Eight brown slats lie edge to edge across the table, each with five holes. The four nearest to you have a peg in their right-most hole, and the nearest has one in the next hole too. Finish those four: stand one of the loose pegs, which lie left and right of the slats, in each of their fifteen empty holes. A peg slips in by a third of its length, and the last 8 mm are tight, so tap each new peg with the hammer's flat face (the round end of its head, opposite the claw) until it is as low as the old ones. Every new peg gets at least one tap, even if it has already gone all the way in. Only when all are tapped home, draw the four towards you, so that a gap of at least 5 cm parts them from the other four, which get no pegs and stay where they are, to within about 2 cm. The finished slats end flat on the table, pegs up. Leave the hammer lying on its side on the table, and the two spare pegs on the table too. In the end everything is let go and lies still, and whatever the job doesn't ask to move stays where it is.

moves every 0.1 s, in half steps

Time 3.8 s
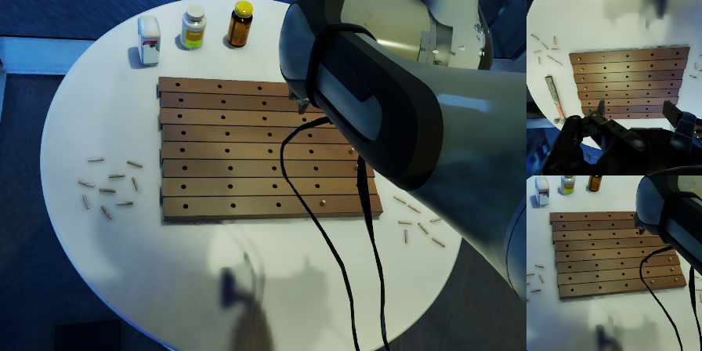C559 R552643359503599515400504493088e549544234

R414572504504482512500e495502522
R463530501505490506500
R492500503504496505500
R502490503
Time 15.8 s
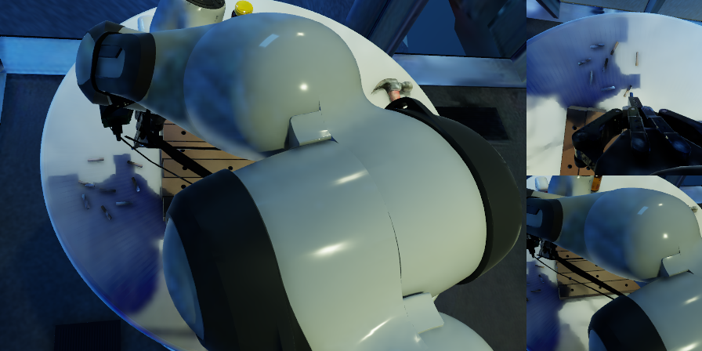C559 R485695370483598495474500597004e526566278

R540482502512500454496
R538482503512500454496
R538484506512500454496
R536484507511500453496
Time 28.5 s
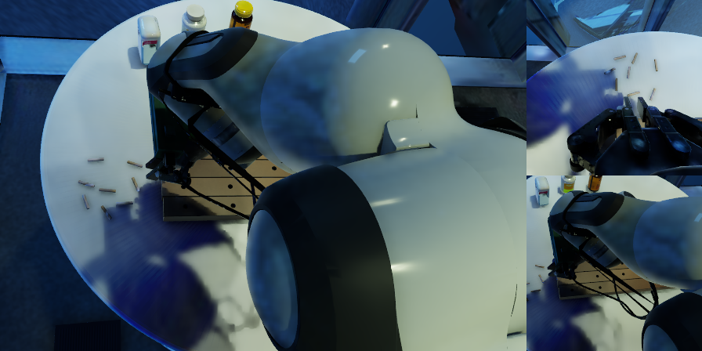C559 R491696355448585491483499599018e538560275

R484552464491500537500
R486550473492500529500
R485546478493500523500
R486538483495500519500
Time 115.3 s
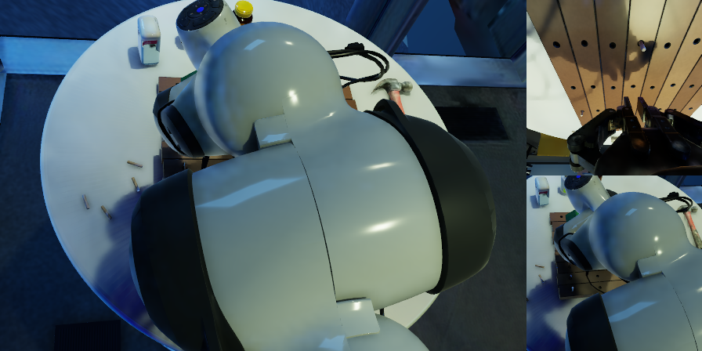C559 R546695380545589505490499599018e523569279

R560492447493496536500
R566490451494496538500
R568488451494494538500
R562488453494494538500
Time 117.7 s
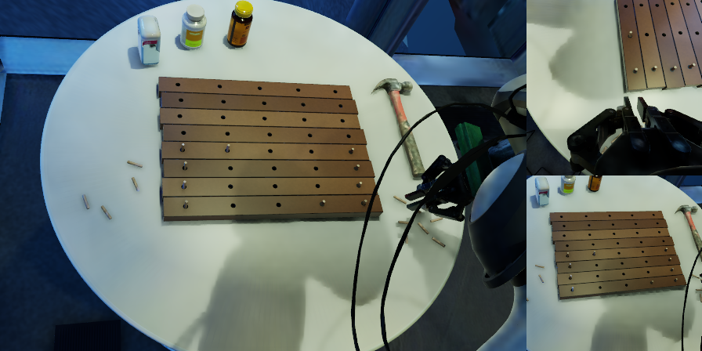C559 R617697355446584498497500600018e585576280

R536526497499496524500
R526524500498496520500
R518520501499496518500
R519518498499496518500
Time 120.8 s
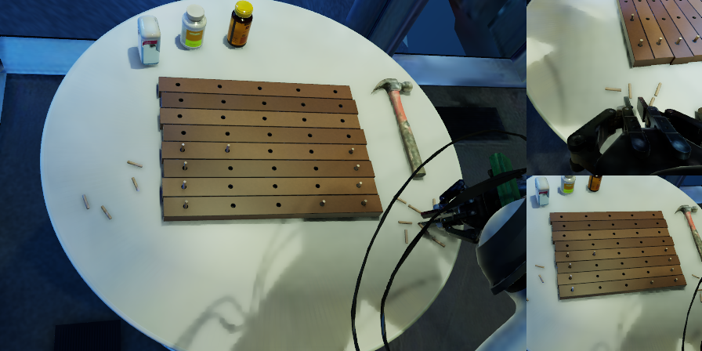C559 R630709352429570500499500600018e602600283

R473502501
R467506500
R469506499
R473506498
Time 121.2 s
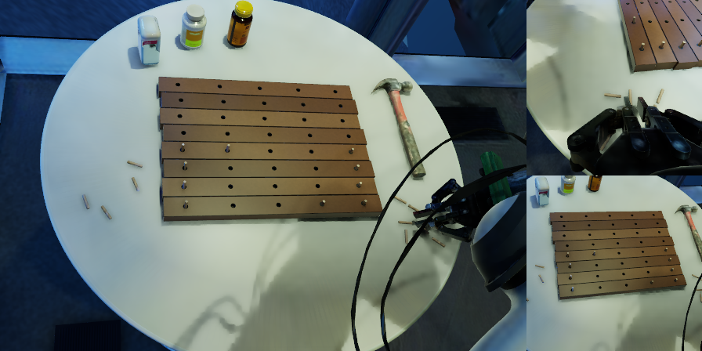C559 R626710353428569497498501600018e601600284

R480508500
R484510502
R488510501502504496500
R491508502502504496500
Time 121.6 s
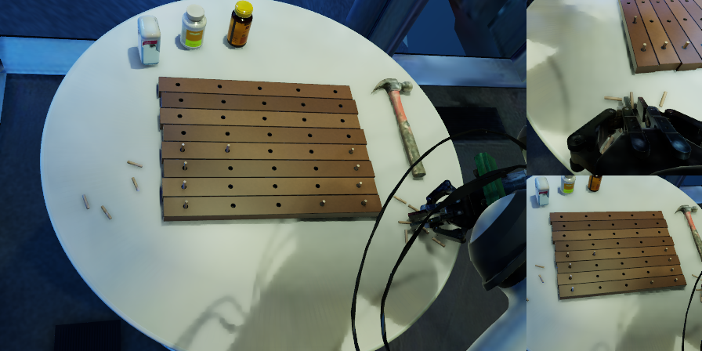C559 R624711352428569497498502600018e601600284

R494508502503504495500
R495508504503504495500
R495508504503504495500
R495508504502504496500
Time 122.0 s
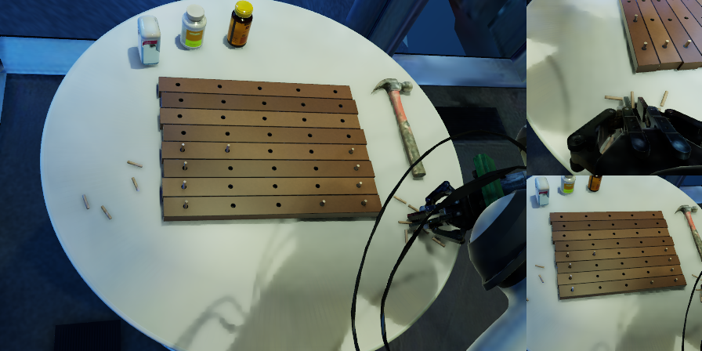C559 R624712352428569497498502600018e601599284

R495508504
R495508504
R495508504
R495508504
R494506502
R494506502
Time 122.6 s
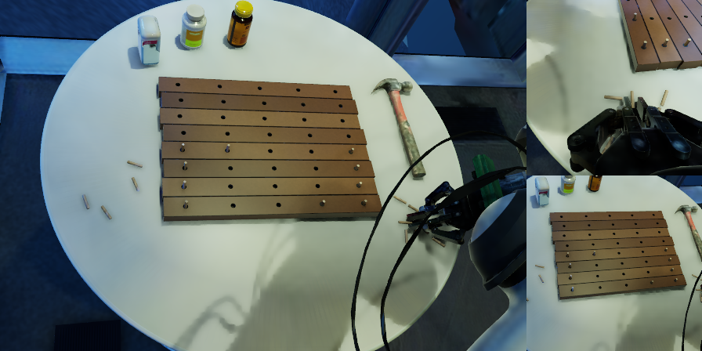C559 R624712352428570498499501600018e601599284

R494506502
R494506502
R494506502
R496506501
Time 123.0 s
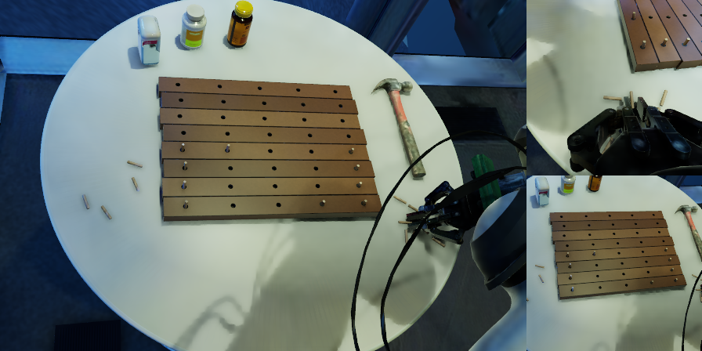C559 R624712353429571499500501600018e600598284

R496506501
R497506500
R497506500
R497506500
R497506500
R497506500
R497506500
R497504500501498502482
R497502500501498502482
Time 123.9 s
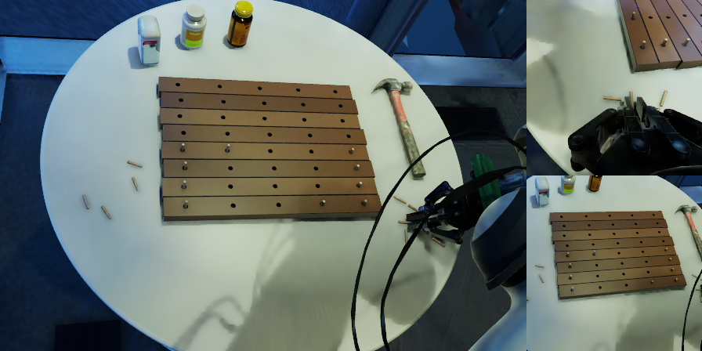C559 R624712353429571499500501600010e600597284

R497502500501498502484
R498502501500500500495
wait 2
R500480500
R500458500
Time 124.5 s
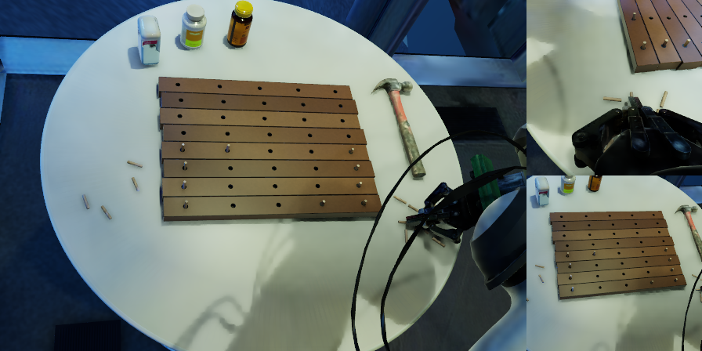C559 R623712353429570499499500600004e600597284

R497428502499500493496
R497398502500500487496
R488388507499498473496
R478390507497498461496
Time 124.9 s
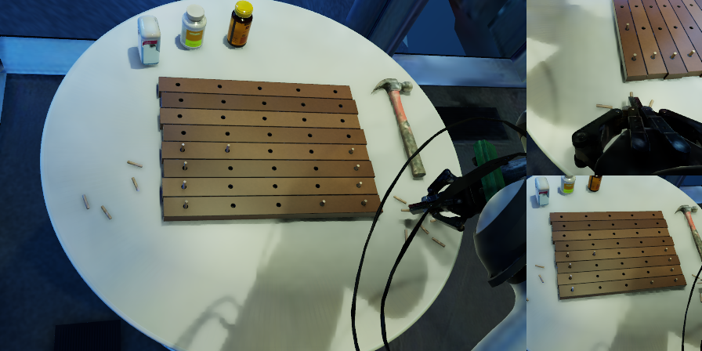C559 R622704357434575501498497600004e595589283

R462412507494498451496
R449434507493498447496
R442452505494498444496
R444462503494498444496
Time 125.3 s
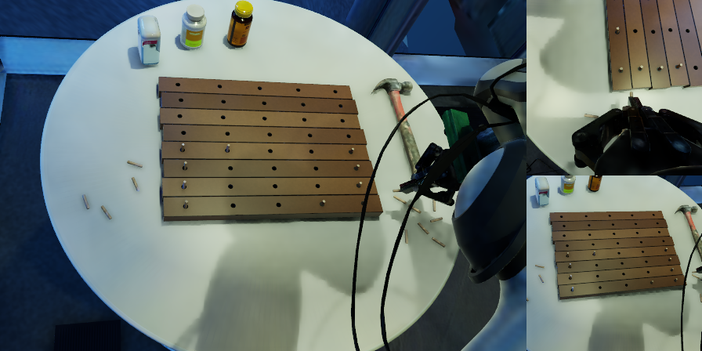C559 R613697363456590500495498600004e580574282

R447466504495498445496
R452466507498500446496
R455466510499500444496
R457466513501500446496
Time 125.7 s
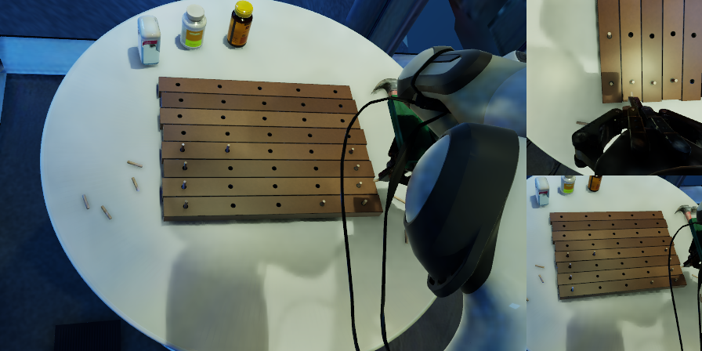C559 R602696368483599500492499600004e565566281

R455466518501500446496
R456466522501502446496
R457468523502502448496
R461470525503502449496
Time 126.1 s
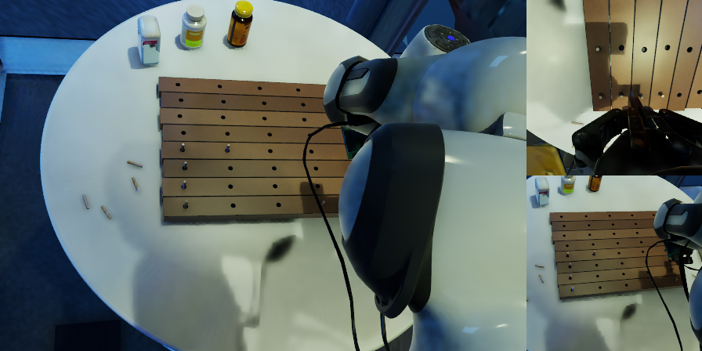C559 R592695373510600501490500600004e552563280

R467472526504502451496
R472472529504502451496
R478474533506502452496
R480480536506502452496
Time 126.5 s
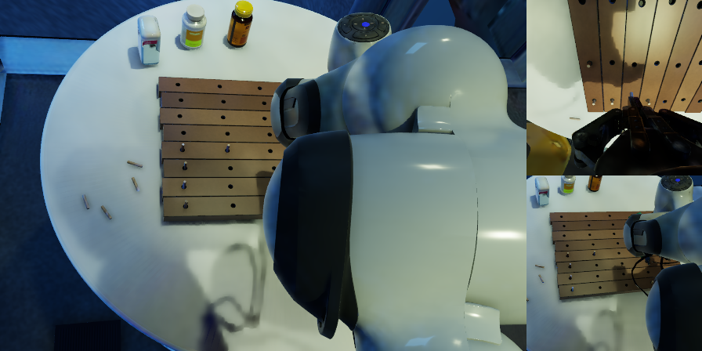C559 R582693376531595503488500599004e540564279

R485486540505502455496
R489488541505504455496
R495492545507504457496
R502492547505504458496
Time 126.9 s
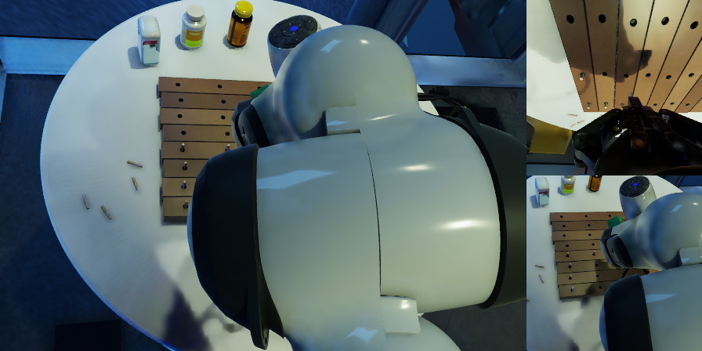C559 R574695378547588506487500599004e529568280

R503494546503504459496
R508496545505504461496
R509496544503504462496
R511496540503504465496
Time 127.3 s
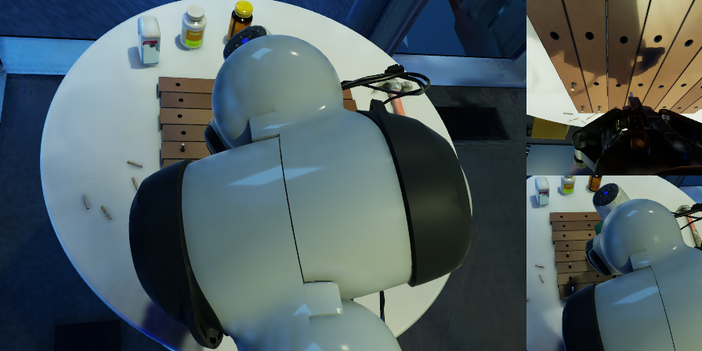C559 R570699381558581509485500599004e520574283

R517490538504506469496
R520486535505506473496
R523482533504506476496
R522480531503506478496
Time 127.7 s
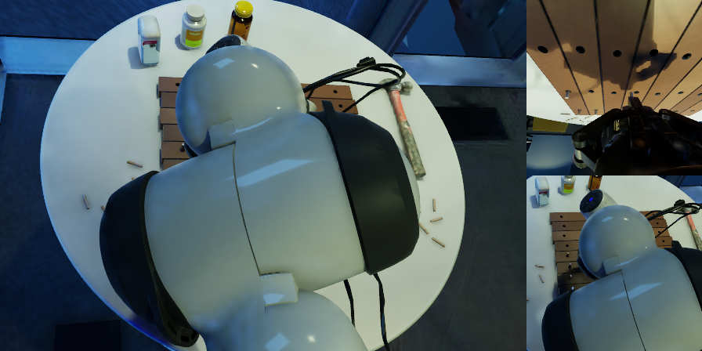C559 R568702383563577509485500599004e516579284

R522478528502506480496
R521478527502506480496
R523480525502506483496
R524480524502504483496
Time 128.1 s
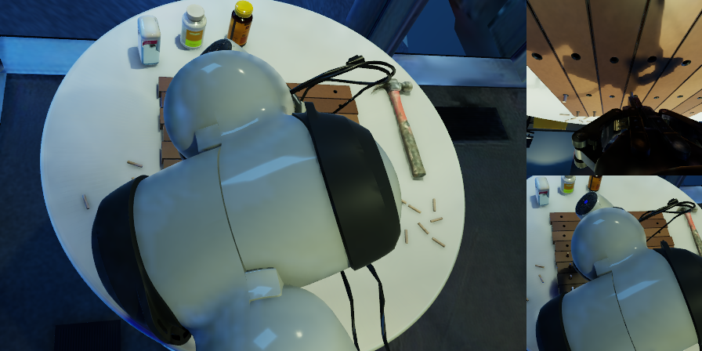C559 R567704384565575509485500599004e514581285

R526478523502504486496
R525478521502506486496
R525478521503506488496
R525478521503506488496
R525478521503504488496
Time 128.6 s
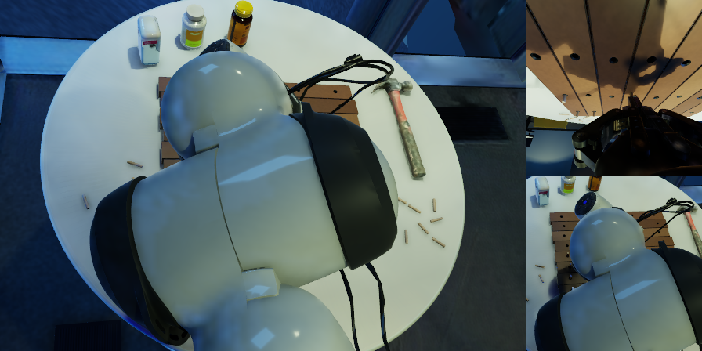C559 R568704384566575510485500599004e514582286

R525476521502504486496
R522478518501504489496
R514482514501504492496
R507488509
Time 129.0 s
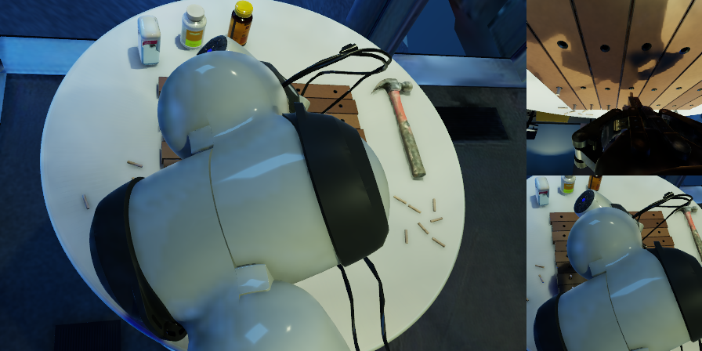C559 R570702386570571509487500599004e513584286

R502494503
hold
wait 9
R498504497
R498508497
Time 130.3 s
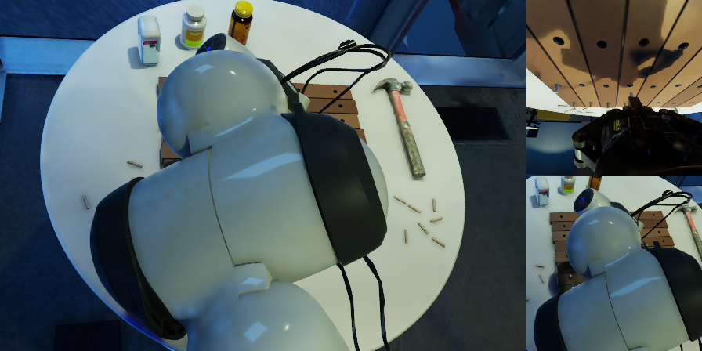C559 R571701387571570508488500599004e513584287

R498510497
R496512498
R497512500
R497512502
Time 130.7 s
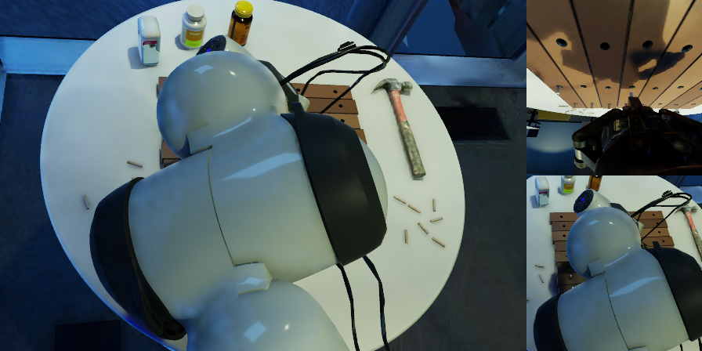C559 R571702386571570508488501599004e513584287

R497512502
R498512504
R498512504
R497512505
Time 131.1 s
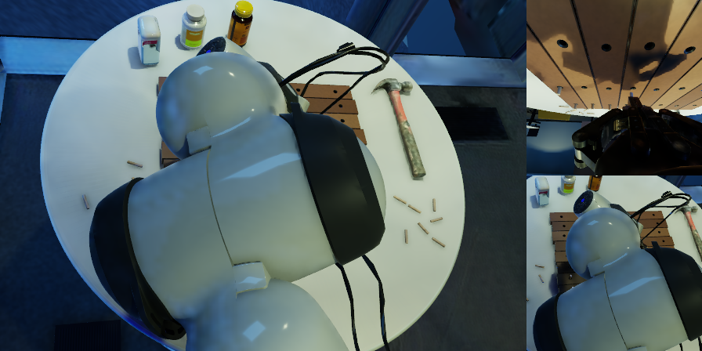C559 R571702386571570508488501599004e513585287

R497510505
R497510505
R495508507
R495508507
R496508508
R498506507
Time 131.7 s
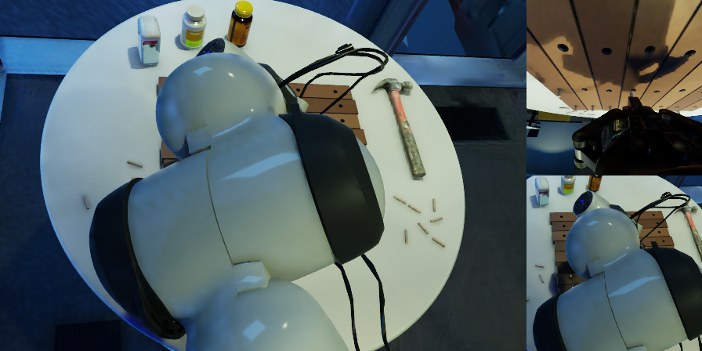C559 R571703386571570508488501599004e513585287

R499504506
R499502506
R498500504
hold
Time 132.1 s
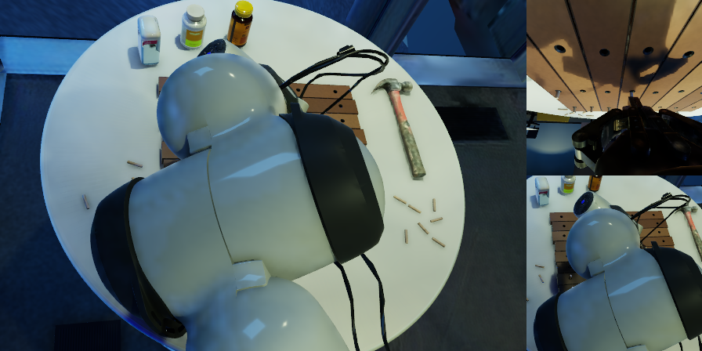C559 R571704386570571509488500599004e513585287

hold
hold
hold
R500502500
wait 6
R500502500
hold
R500504500
R500504500
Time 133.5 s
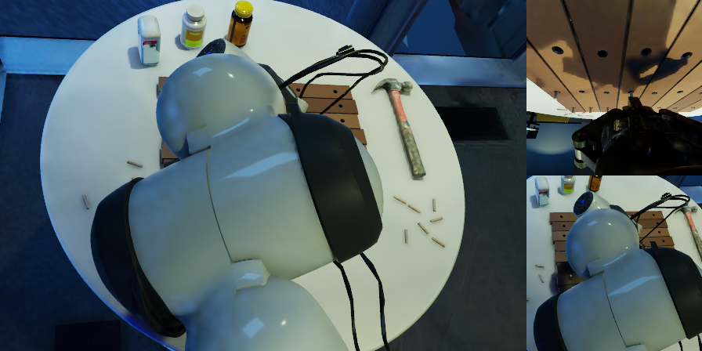C559 R571704386570571509488500599004e513586288

R500504500
R500506500
R500506500
R500508500
R500510500
R500510500
R500508500
R502508499
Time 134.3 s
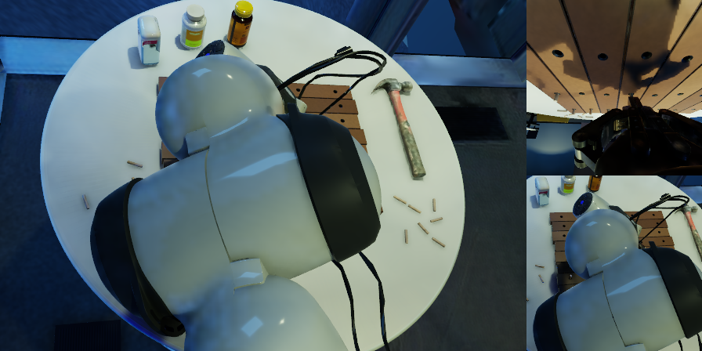C559 R570705386570571508488500599004e513586288

R503506500
hold
hold
hold
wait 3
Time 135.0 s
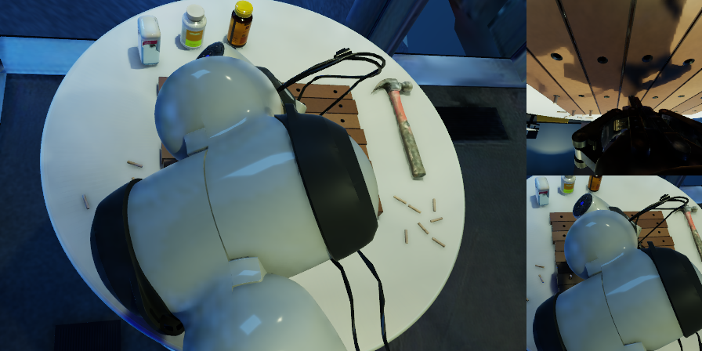C559 R570706386570571508488500599004e513587288

R501498502500500500514
R501498502500500500514
R500498500500500500513
R500498500
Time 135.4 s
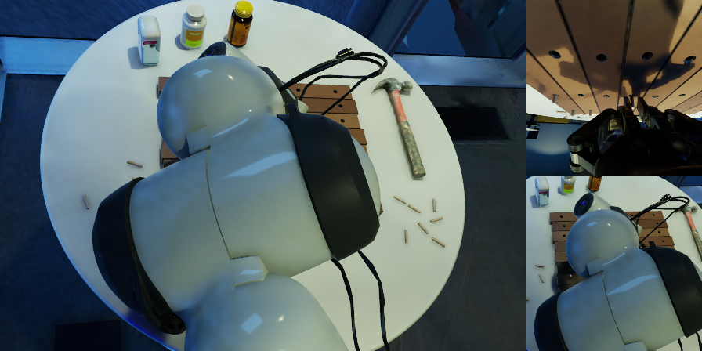C559 R571706387570571508488500599018e513587288

R496478498
R494460499
R498440497499504506500
R501424489497510510500
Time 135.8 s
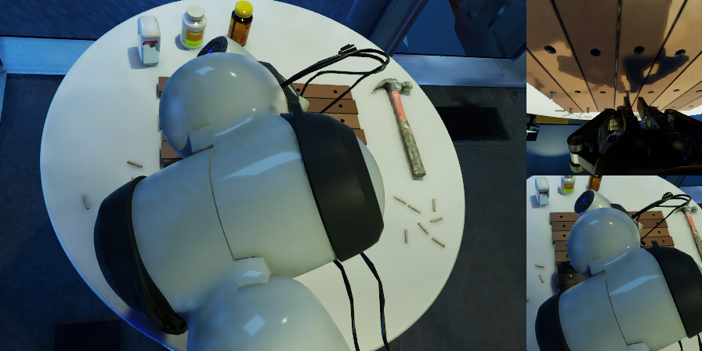C559 R571703388569571509489498599018e514585288

R510428477495520519500
R517440464493528526500
R525460455492534532500
R528476448493538536500
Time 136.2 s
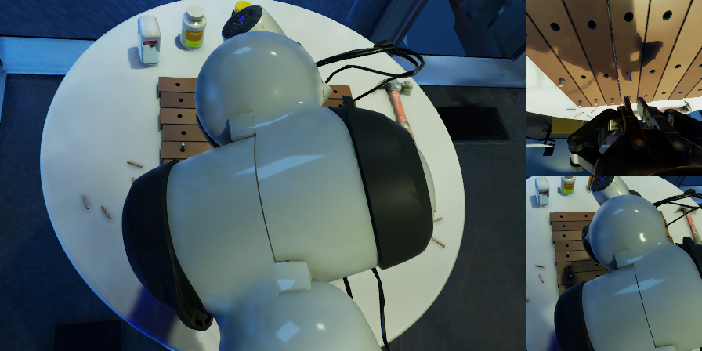C559 R575695386561579501504496600018e520579287

R527488443494538538500
R525490442497538538500
R523492439500538538500
R520490435500538538500
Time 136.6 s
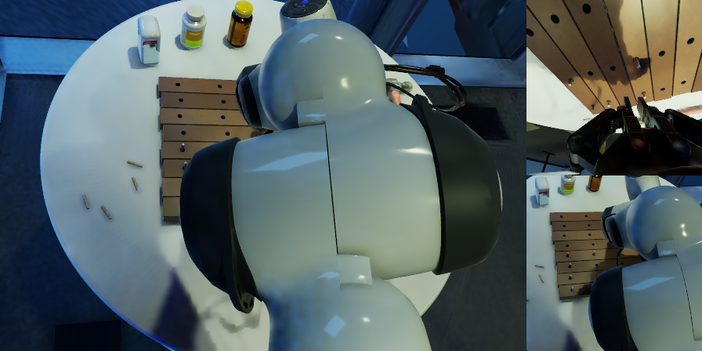C559 R582695381545589492525496597018e530575287

R518490432503538539500
R515490432505536539500
R514490430508536539500
R512490432510536538500
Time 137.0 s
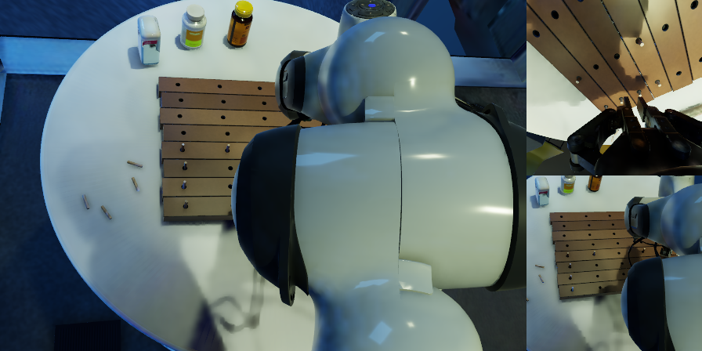C559 R589695375527596488546498589018e538570285

R512492434514536537500
R513492439519536536500
R513494439522536534500
R514492438523536533500
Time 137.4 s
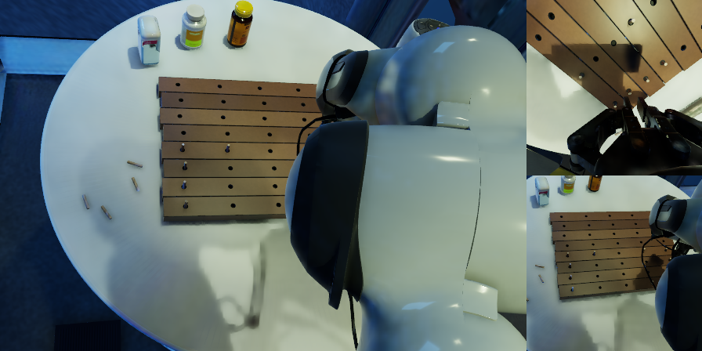C559 R595695369509599494564498577018e546565282

R512492437524534530500
R512492437524534530500
R510492439525534529500
R511490440528536526500
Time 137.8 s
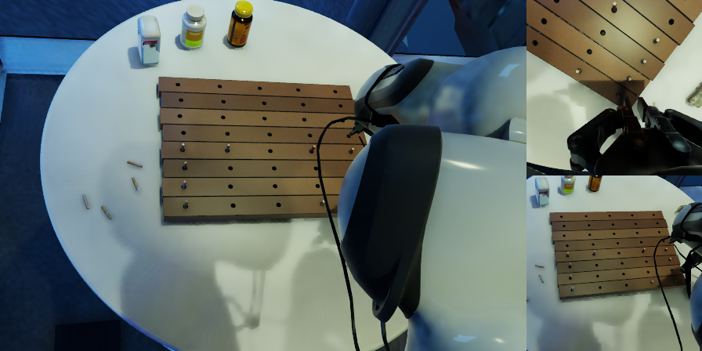C559 R601695362496600507579499562018e553561277

R511490440530536525500
R510490439530536522500
R510490439532534521500
R511490440532534518500
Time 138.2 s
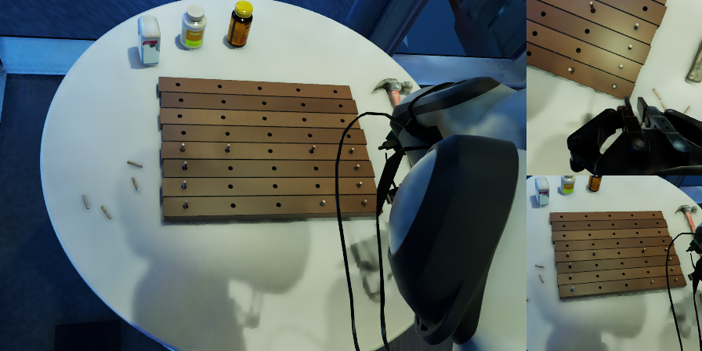C559 R607695356489596525590499544018e559557271

R513488442532534515500
R513488442531534514500
R512490444533534512500
R513492446533534510500
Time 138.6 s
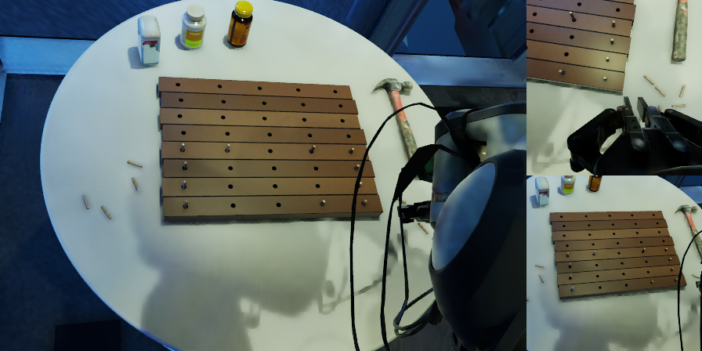C559 R613695349489590543597500524018e563555266

R513500449532532505500
R513506452531530504500
R511516456528528503500
R509522460527526502500
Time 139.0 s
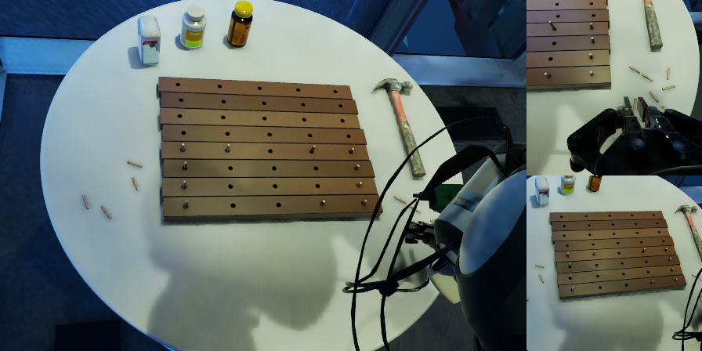C559 R618697342498582558600499504018e567555264

R505528468525520503500
R504534476522516503500
R502530483517510502500
R503530488513508500500
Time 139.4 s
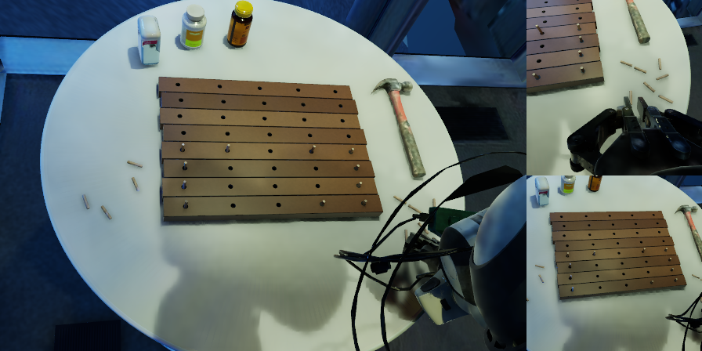C559 R620702339504576565600500494018e569556265

R500526490513506500500
R499522493512506499500
R498520491510504500500
R498518491507502499500
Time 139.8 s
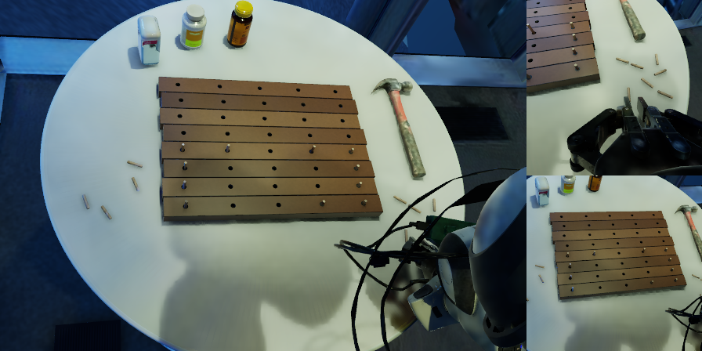C559 R621705338507573568599500490018e571557267

R497518492507502499500
R497516492507502499500
R495514494507500499500
R493512495507498499500
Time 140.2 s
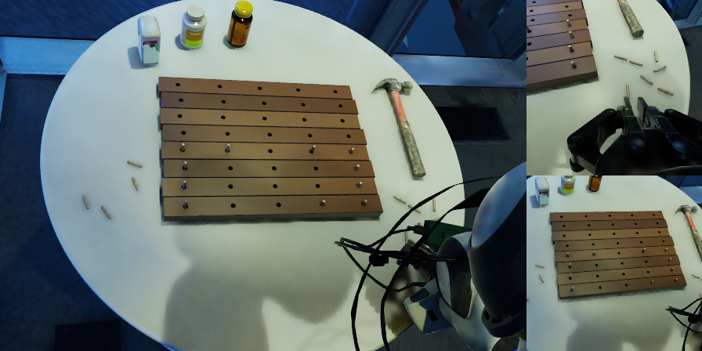C559 R622707337508572569599500488018e572559268

R495508497
R493506495
R495502497
R495502497
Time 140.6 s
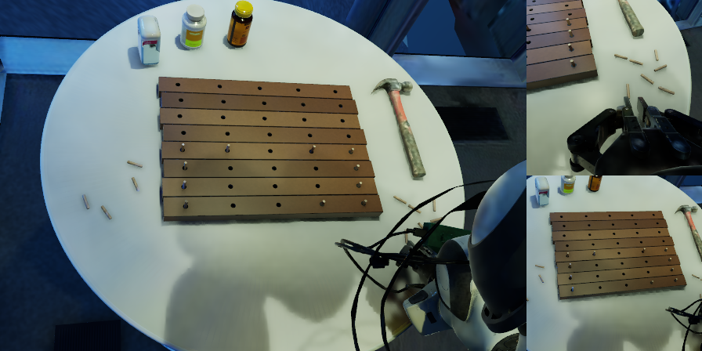C559 R622708337508572569599500488018e572559269

R493500498
R493500498
R493502495
R493502495
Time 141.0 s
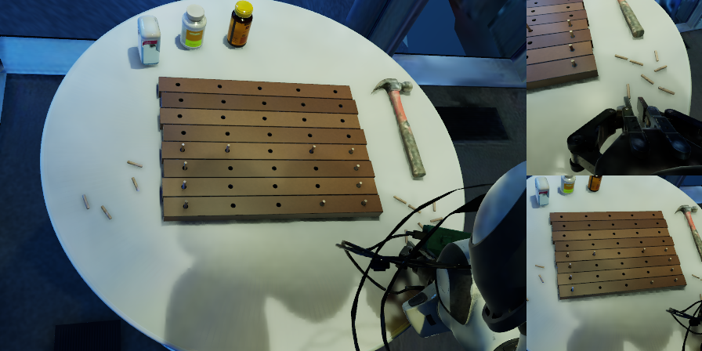C559 R621708337508570571599500489018e572559269

R493500498
R496500501
R497498502
R497498502
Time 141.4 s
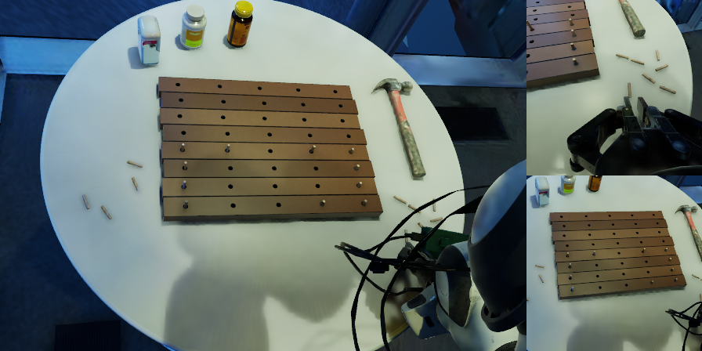C559 R621708337508570571599500489018e572559269

hold
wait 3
R504500515
R505502526
R505504529
